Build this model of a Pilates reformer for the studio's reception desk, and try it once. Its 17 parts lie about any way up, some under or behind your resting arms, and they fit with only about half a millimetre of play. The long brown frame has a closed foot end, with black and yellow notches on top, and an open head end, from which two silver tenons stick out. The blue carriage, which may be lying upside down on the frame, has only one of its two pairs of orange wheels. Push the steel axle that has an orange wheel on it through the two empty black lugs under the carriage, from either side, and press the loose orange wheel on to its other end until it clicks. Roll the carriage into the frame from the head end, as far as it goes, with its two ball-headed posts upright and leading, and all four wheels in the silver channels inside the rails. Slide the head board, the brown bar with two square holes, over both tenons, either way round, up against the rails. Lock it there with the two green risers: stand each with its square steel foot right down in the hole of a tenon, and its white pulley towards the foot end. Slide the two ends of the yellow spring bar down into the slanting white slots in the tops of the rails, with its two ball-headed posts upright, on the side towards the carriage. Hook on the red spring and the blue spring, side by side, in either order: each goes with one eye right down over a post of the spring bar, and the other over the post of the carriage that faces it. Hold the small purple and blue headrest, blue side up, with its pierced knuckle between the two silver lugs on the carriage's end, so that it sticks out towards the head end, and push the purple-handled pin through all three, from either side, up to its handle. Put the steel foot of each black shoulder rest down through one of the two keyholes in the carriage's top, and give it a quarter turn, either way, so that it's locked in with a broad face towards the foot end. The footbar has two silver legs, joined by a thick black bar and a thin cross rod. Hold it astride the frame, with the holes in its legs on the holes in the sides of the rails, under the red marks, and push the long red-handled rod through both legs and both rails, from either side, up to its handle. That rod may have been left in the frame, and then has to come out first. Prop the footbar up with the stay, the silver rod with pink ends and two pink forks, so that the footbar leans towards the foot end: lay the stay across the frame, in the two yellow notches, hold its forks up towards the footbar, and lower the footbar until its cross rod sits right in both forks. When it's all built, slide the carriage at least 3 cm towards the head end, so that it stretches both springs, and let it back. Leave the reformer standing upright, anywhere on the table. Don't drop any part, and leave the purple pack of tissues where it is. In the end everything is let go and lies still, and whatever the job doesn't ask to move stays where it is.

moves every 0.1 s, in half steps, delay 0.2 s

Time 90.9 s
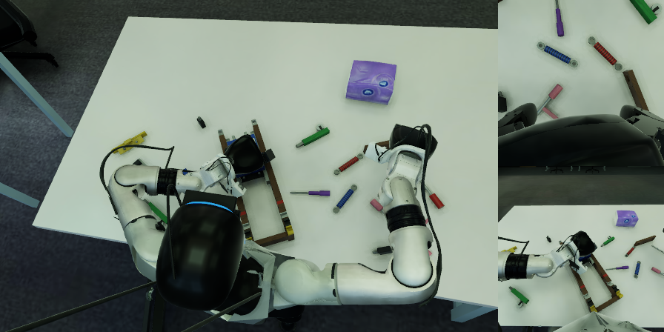C562 R552692343476597508522497598087e543656277 L475714353500597524597494522076e411674331

L507500482
L507500482
L506500480
L507500482
L507500484
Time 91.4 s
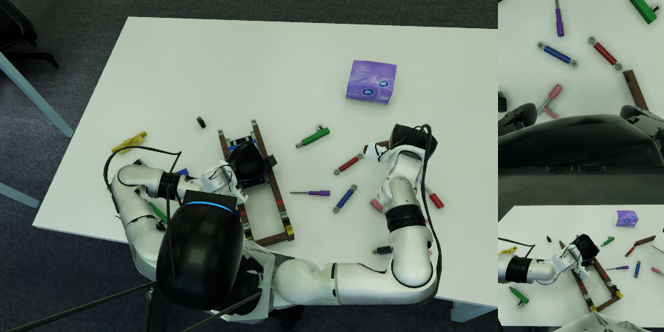C562 R552692343476597508522497598087e543656277 L476714349500597524597494522076e412675331

L507500484
L506500487
L504500491
L503500493
L503500495
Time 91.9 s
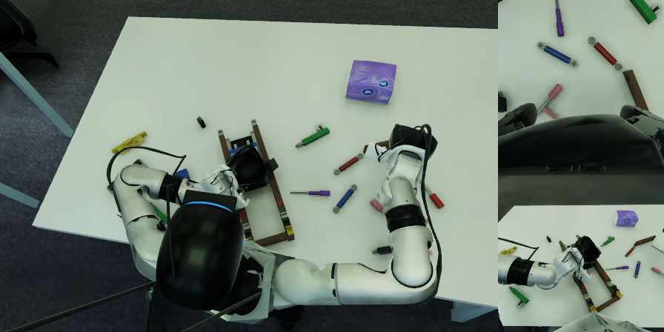C562 R552692343476597508522497598087e543656277 L477714347500597525597494523076e413675331

L505500495
L503500495
L503500495
L503500495
L504498497
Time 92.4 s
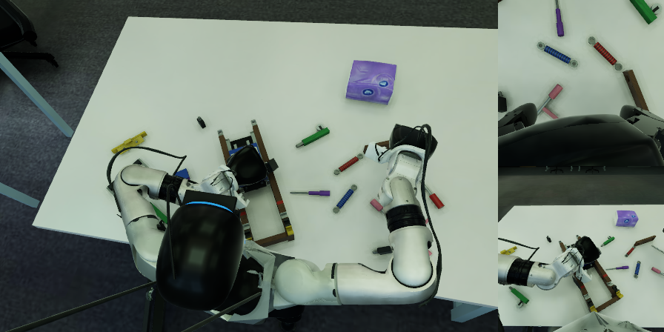C562 R552692343476597508522497598087e543656277 L477714347500597525597494522076e413675331

hold
L502500498500502498520
L502500498500502498520
L502498498500502498517
L496504503498498502511
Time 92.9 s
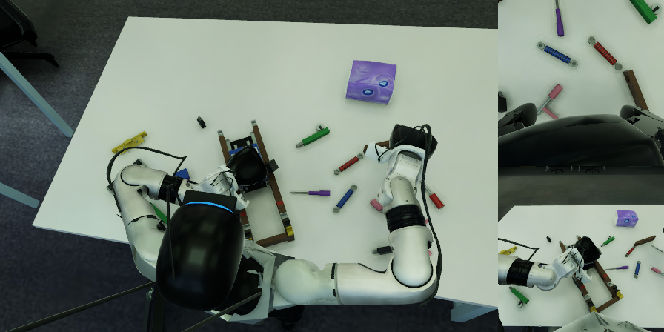C562 R552692343476597508522497598087e543656277 L478713346503597526598492520080e413675331

L494506503499496504508
L494506503498496502506
L494504503498498502505
L496502503498498502505
L496502501498498500505
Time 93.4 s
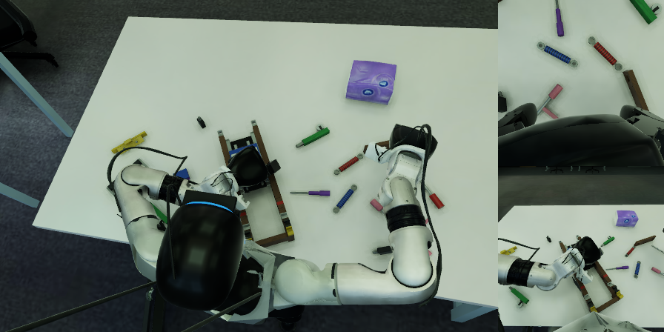C562 R552692343476597508522497598087e543656277 L478713346502597526598493520086e413676331

L500502500500500500505
hold
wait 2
R503510514498494492460 L499476496
R506522529499488482460 L499452494500498500500
R515544556499476465460 L455440511491472494500
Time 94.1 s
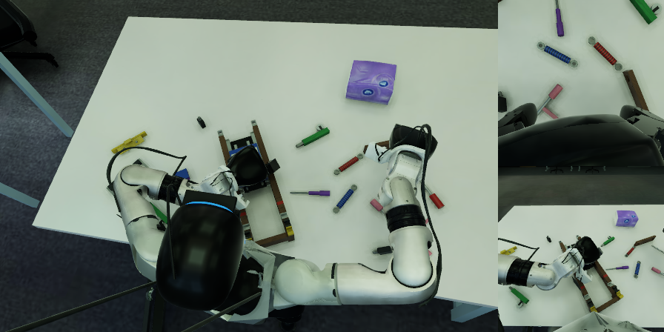C562 R551692344476597508521498598082e543657279 L477713346501597526598493521087e411674330

R523556575501470453461 L412444527481446485500
R531562586502466445472 L380454544473430479500
R530560590503464442483 L378462546471426477500
R533550577504470448493 L375464551470428473500
R535540565505476454500 L372464555472426469500
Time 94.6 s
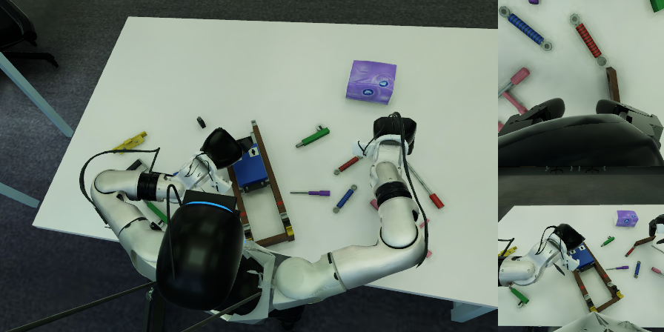C562 R553706360506600504495497600029e541660293 L459702355501599514582491557087e401668323

R527522544504482469500 L367462558473428466500
R522514530502488477500 L369460558476432462500
R521500512501496485500 L382464553483444465500
R513496506500498492500 L397468546487454466500e490500482
R512494498 L429476534493470475500
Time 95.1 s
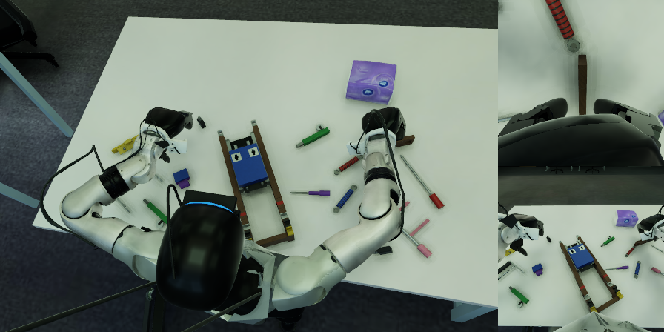C562 R556714370527596508480498598028e536667304 L430694370520598499538493592087e393663312

R510494498 L448476524499478482500
R510494498 L476478515502490489500
R510496498 L489488504501494494500
R508494498 L496494501
R504494501 L498494500
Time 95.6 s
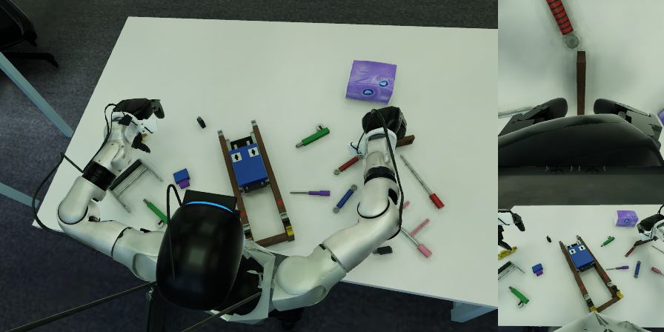C562 R557714370528596508480498598028e536667304 L419691376531595500523493597087e392663310

R502496502 L498494500
L498494500
L498496500
hold
hold
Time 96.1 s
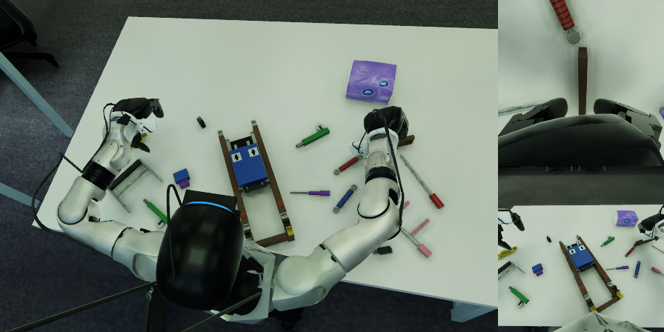C562 R558713370528596508480498598028e536668304 L419690376532595500522492597087e391663310

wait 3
R500506500
R500514500
R502524500
R506530497
R506530499
R504520499
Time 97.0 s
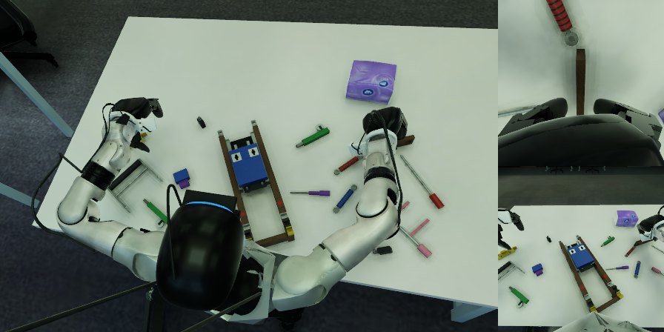C562 R558716371529595508479498598028e535669305 L419690376532595500522492597087e391663310

R502518500
R504518497
R504522497
R504516497
R502514498
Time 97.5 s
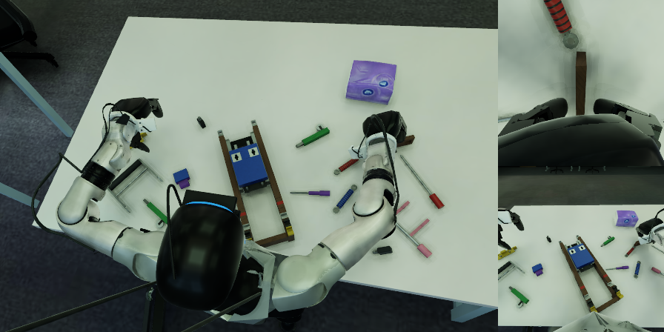C562 R558719371530595508479498598028e534672306 L419690376532595500522492597087e391663310

R502514498
R502512498
R501508496
R501506496500504502474
R499506496500504502474
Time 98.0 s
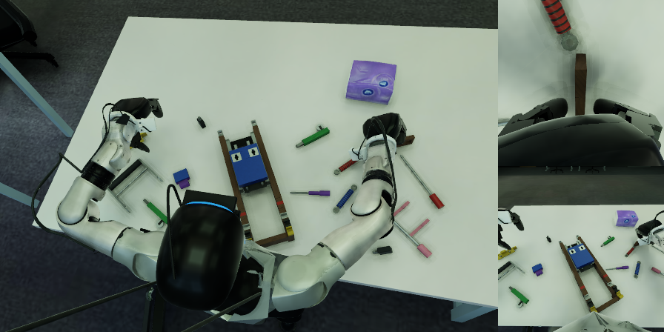C562 R559721371530595508479498598028e534673307 L419690376532595500522492597087e391663310

R503506495500504502483
R501506496498502502495
R501504496498502502495
R501504496498502502495
R502504498
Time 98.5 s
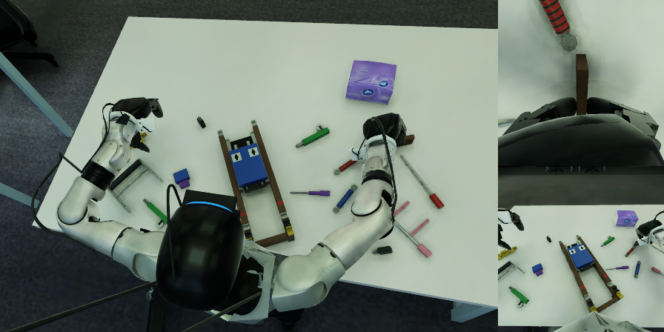C562 R558721371529595509480497598009e534673307 L419690376532595500522492597087e391663310

R502504498
R502504498
R500504498
R500504498
R500504498
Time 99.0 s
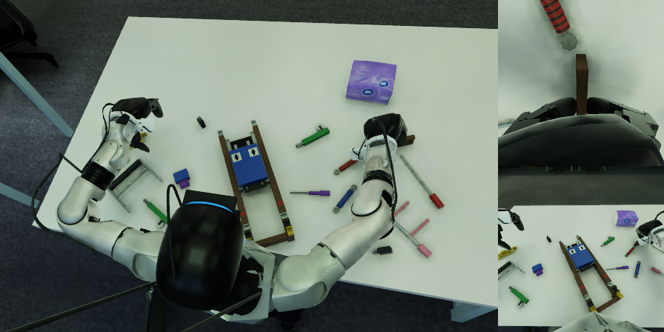C562 R559721371529595509480497598009e534673306 L419690376532595500522492597087e391663310

R500504498
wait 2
R498478498 L518492497502506489460
R496454499500498502495 L537484493506510478460
R462434495502486530495 L577466487512520459460
R434422496507476556495 L607454483518528444461
R407424494509468576495 L623446480520532433472
R390426499512464583495 L626444478521532431483
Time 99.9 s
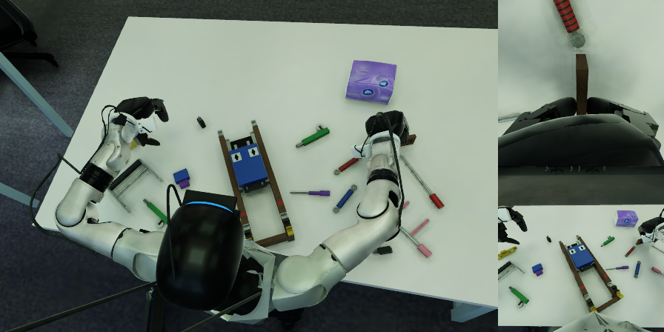C562 R556714368515599506478497597009e536669303 L429685374551586502527482595044e391663310

R394422498514468585495 L628442477523532430493
R398416499517472586495 L628442475523534430500
R401416495519476586495 L625440474521534431500
R403414494521478588495 L623440474521532431500
R401412493521482588495 L607448475519528439500
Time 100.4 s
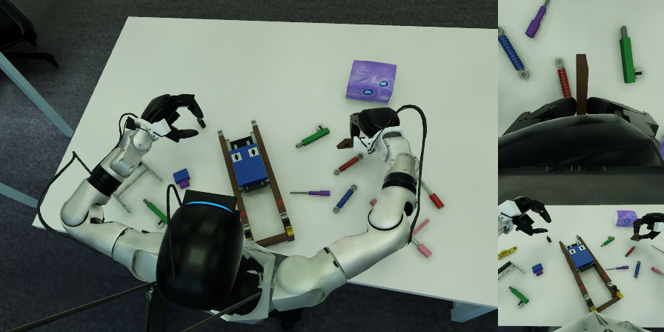C562 R537704365460591506467480592009e539667299 L451673368583555498531456584028e392668312

R401414493519484588495 L590456479516524448500
R402412490521488590495 L562464484513516463500
R402412490521488590495e507526484 L543472490512512475500
R400408489525492589495 L521488494506506489500e516520511
R400402489527496588495 L513494495503504495500e509514506
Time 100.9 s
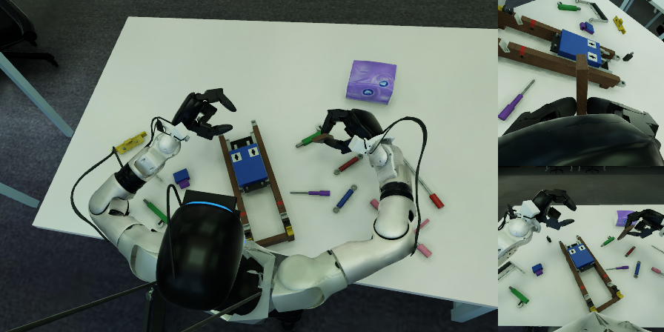C562 R514690361410543504481453586009e541671296 L470662363597517486522436573028e398678320

R397400485529498588495 L505494495
R397404481529500588495 L505496495
R411414483527504578495 L507496493
R427422481525506566495 L507496493
R448440484521506545495 L505496495
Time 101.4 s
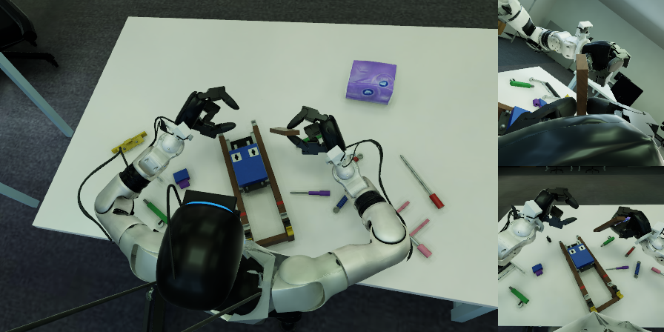C562 R493675359402481508518441578009e540678297 L470662364598516485521435573028e399680321

R460452485518502531495 L504496497
R482464489514502518495
R490474492510500510495
R498478492509500504495
R497480493509498502495
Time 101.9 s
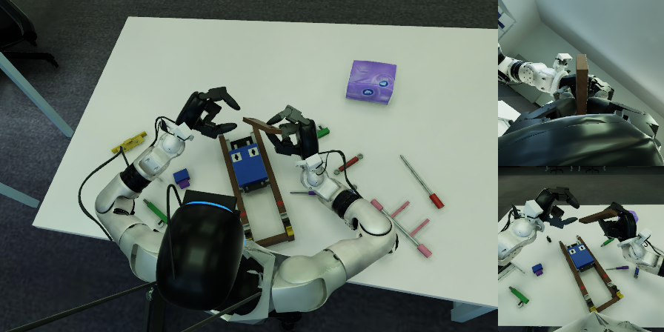C562 R486670358409460509533441573009e536683301 L471661363598516484522434572028e400680321

R497480493507498503495
R497480493507500503495
R497484493506498501495
R499488496
R500492500
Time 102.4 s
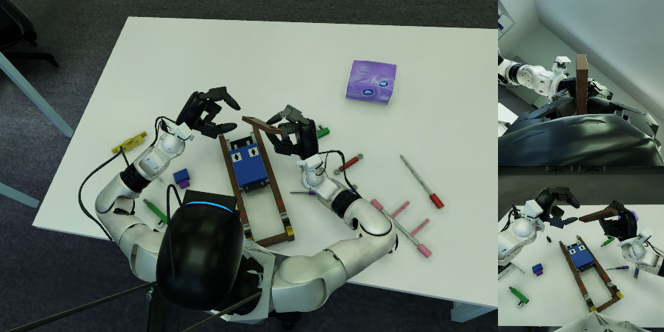C562 R486668357409459508534440572009e536683301 L471661363598516484522434572028e400680321

R500496500
hold
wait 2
L506504499
L514506497502498500500
L523510493
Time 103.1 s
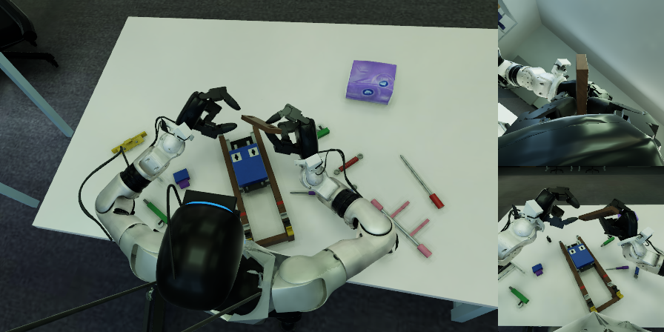C562 R486667357409459507533439571009e536683301 L471661363598515484522434572028e400681322

L527512493502498500500
L527512495
L518510499
L514510499500498500500
L514510497
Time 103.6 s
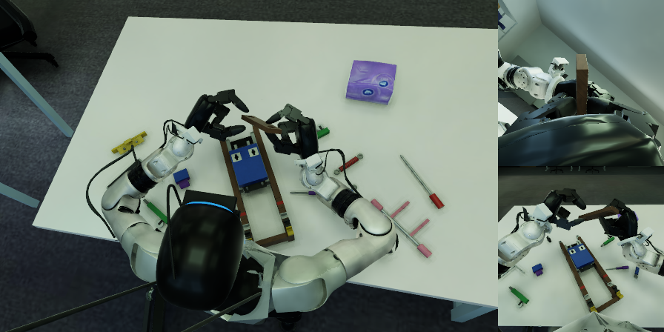C562 R486667357409459507533438571009e536683301 L476662361598515485521433571028e402682323

L517510495
L514508497500498500500
L512508498
L512508498
L508506498
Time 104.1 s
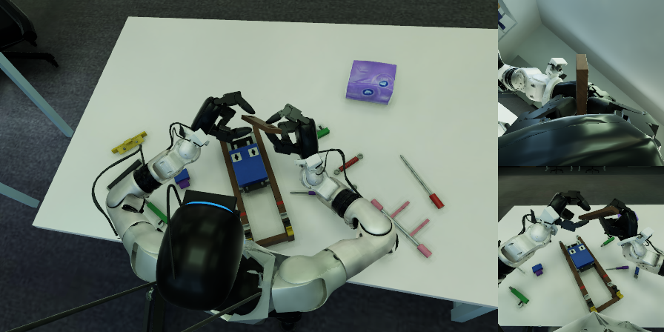C562 R486667357409459507533438571009e536683301 L479664361598514486519432571028e404683324

L504504499
L502504500500498500474
L502504500500498500474
L500504500500500500483
L500504500500500500495
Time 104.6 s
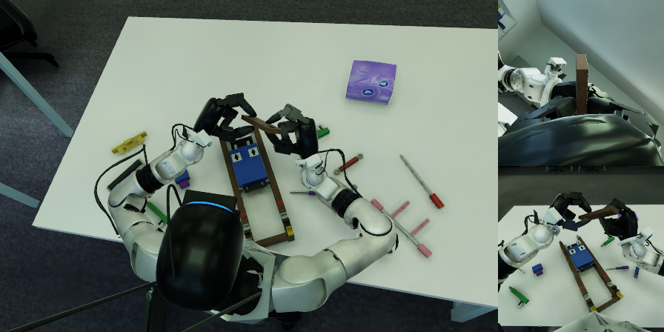C562 R486667357409459507534438571009e536683301 L480664361598513487519432571009e405683325

L500502500500500500495
L500504500500500500495
hold
hold
hold
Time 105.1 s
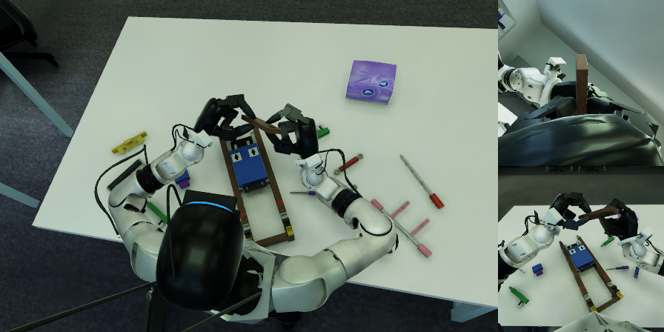C562 R486667357409459507533438571009e536683301 L480664361598513487519432571009e405684325

hold
R500500500500500500523
R500500500500500502523
R500500500500500502518
R500500500500500500512 L500496502
R502500500498502500509 L498494502
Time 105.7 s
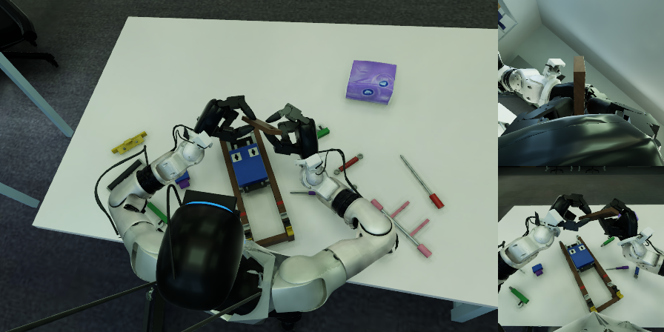C562 R486667357409458507533438571017e536683301 L480665360598514486519432571009e405684325

R500502500498502500507 L498496502
R500502500500500500506 L498494500
R500502500500500500506 L498494500
R500502500500500500505 L500496500
R500500500500500500505
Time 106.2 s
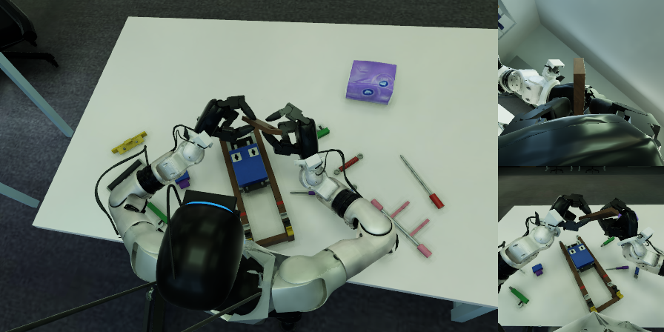C562 R486667357409458508534439571020e536683301 L480665361598514487519432571009e405684325

R500500500500500500505
R500500500500500500505
R500500500500500500505
R516508499500500500505
R532516498500500500505
R545518500500500500505
R543514502500502502505
R537510503500502502505
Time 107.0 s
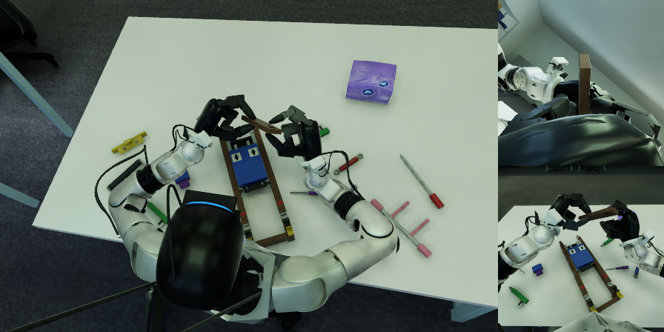C562 R489670356409460507533438571020e537684300 L480664361598514487519432571009e405684325

R531508502498502502505
R527506503498502502505
R521504502498502502505
R519504502500502502505
R521504502500502502505
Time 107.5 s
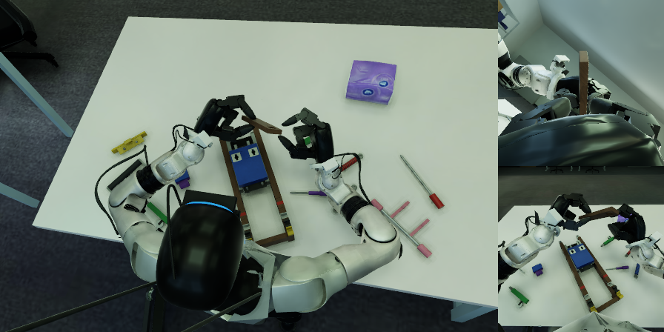C562 R495672356409459506533438572020e538685297 L480664361598513487519432571009e405684325

R523506504500502502505
R521504502498502502505
R515500503498504502505
R509500502498502502505
R507498503500502502505
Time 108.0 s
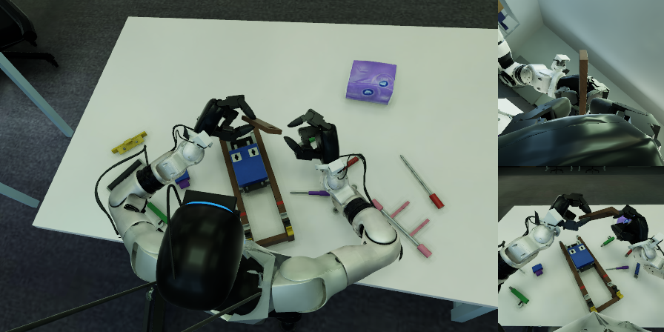C562 R498673356409459506533438571020e538685297 L480664361598513487519432571009e405684325

R507498503500502502505
R505500503498502502505
R502500502498502500505
R502500502500500500505
R500500500500500500505
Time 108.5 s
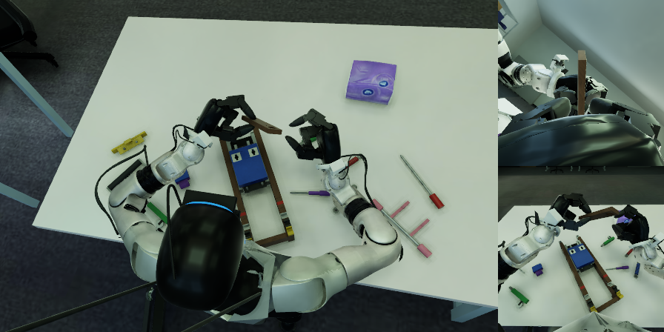C562 R498673356409459507534438571020e538685297 L480664361598513487519432571009e405684325

R500502502500500500505
R500500500500500500505
R500500500500500500505
R514504497492504489505 L496508521502492508495
R525508493486508478505 L494514542503486514495
R549518489472514459505 L483536583499472529495
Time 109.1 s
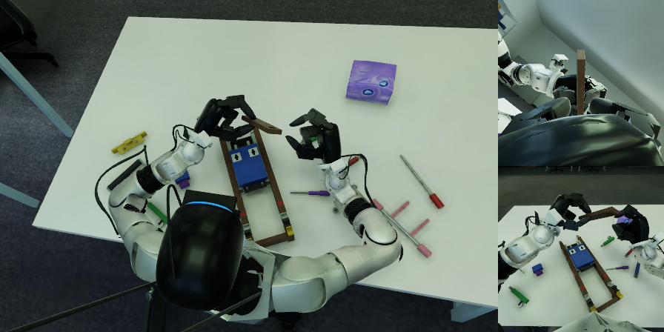C562 R499673356409460508534438571020e540683294 L480664361598514487519432571009e406683326

R560524484463516444505 L474554609497460537495
R574528482455520437505 L462570621490452543495
R572532482453520436505 L454580619482448542495
R572540482449520437505 L439594607470444543495
R578540481451522434505 L435600594463444542495
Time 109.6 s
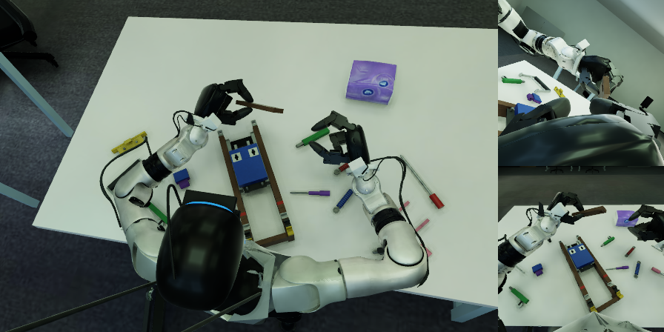C562 R513676353404504526520446582020e545669282 L478674382592537512515438577009e411680330

R577544479450520432505 L428604571459444541495
R582542480452522432505 L433604552456446537495
R588538481452524430505 L432608527450446536495
R592536480454526429505 L439606510448448535495
R595534477453528428505 L444592493453454531495
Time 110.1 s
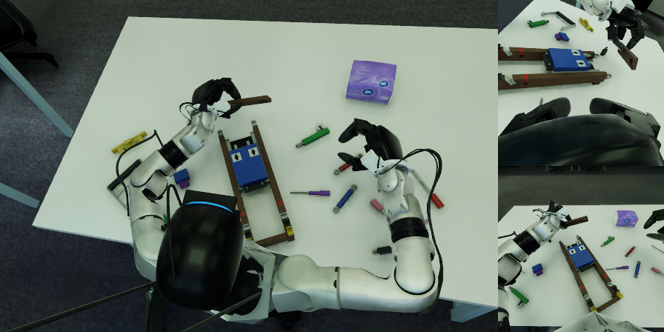C562 R529684348423557527511470595020e544660274 L467697399570566527495467594009e421679334

R595530477455526427505 L456578482458462526495
R586524481461524434505 L464554483471472520495
R577520485467520443505 L473538487478480514495
R557512489478516459505 L480518494490490510495
R545508491484514470505 L487508498495496507495
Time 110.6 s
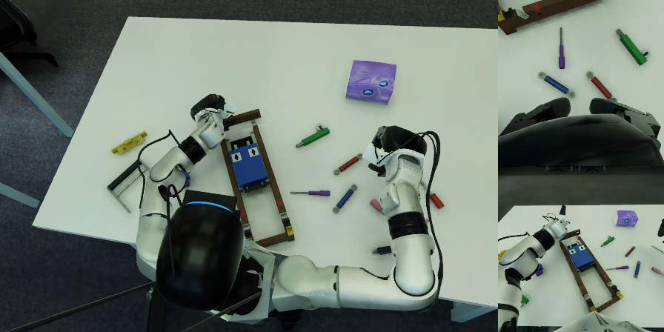C562 R544690344459590514516492598020e544659274 L460713398552583522475490596009e429679335

R529504494492510481505 L492502500
R518500499496506489505 L494500501
R512498500499502494505 L494500501
R510498500499502496505 L494498501
R510498500501502496505 L494500501
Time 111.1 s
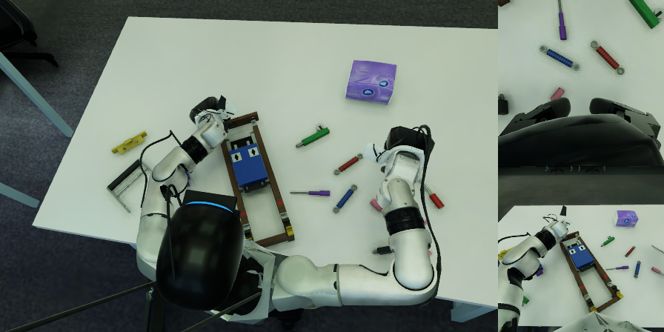C562 R550692343474596506520499598020e544659276 L458715397549584520473493596009e430679335

R510498500501502496505 L496500501
R506498501502502498505
R506498501500502498505
R504500499500502500505
R502500500500500500505
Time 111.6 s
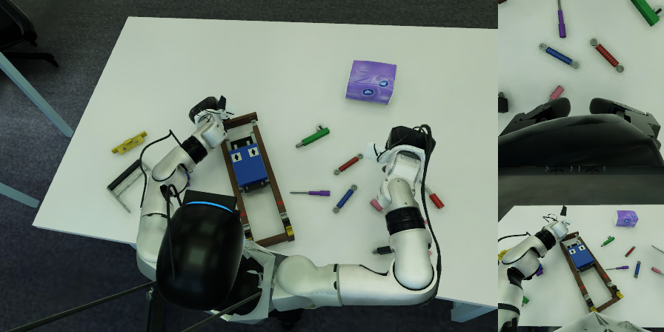C562 R551692343476597507521498598020e544659276 L458715398548585520473492596009e430679335

R498500500500500500505
R498500500500500500505
R500500500500500500505
R498500500500500500505
R498500500500500500505 L502500498500498498495
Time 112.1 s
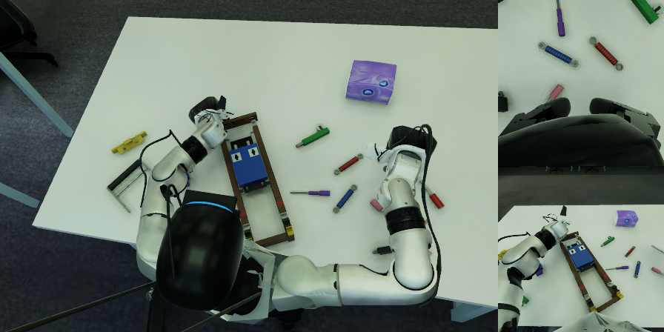C562 R551692343476597507521498598020e544659277 L458715398548585520473492596009e430679335

R500500500500500500505 L501500496
R500500500500500500505 L503500495
R500500500500500500505 L505502493
R500500500500500500505 L503504493
R500500500500500500505 L503504493
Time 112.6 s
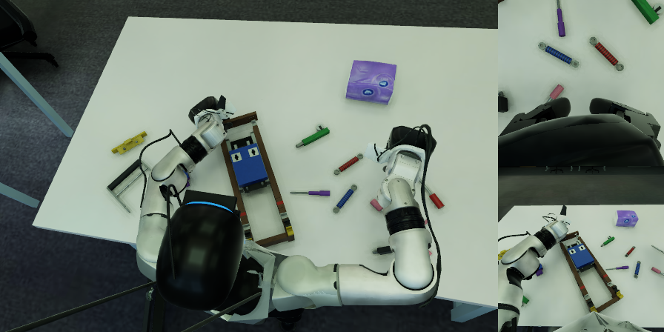C562 R551692343476597507521498598020e544659277 L458714397549585521472492596009e430679335

R500500500500500500505 L501504496
R500500500500500500505 L501504496
R500500500500500500505 L501504496
R500500500500500500505 L503504495
R500500500500500500505 L501502496
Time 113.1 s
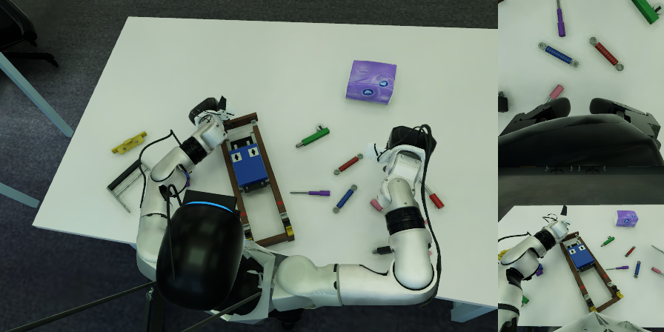C562 R551692343476597507521498598020e544659277 L458715396549585521472492596009e430679335

R500500500500500500505
R500500500500500500505 L501500496
R500500500500500500505 L501500496
R500500500500500500505
R500500500500500500505 L502500498
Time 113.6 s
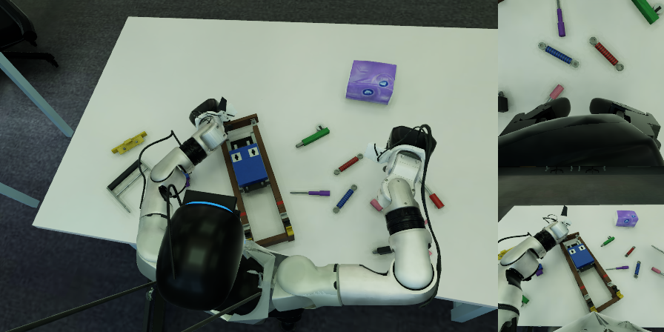C562 R551692343476597507521498598021e544659277 L458715396549585521472493596009e429679335

R500500500500500500505 L500500498
R500500500500500500505 L501500496
R500500500500500500505 L501500496
R500500500500500500505 L501500496
R500500500500500500505 L501500496
